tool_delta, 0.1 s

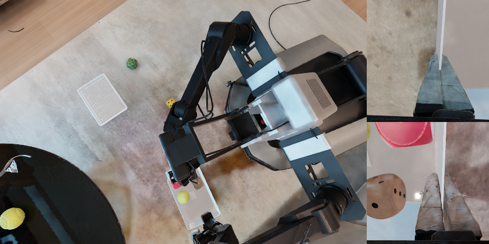R 11 1103 -31, -18 96 -20, -41 11 91, 2. L 102 1098 -263, -26 97 -1, -41 -10 90, 2. Camera 1159, 0 98 20, 100 0 0

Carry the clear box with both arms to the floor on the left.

R497499507501500500498 L499497506500501500498
